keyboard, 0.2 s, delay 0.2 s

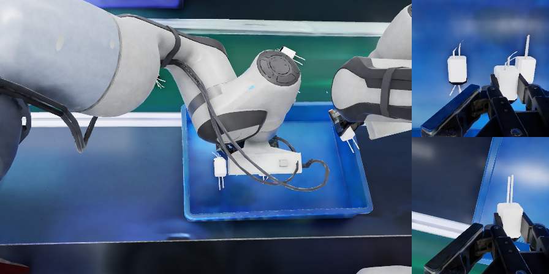R 361 731 398, 2 100 -3, -96 1 -29, 27. L 124 781 341, -2 100 0, -100 -2 -8, 27. Camera 857, 5 89 45, 100 -5 0

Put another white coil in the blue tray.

R> a1 x26 L> f2 x27
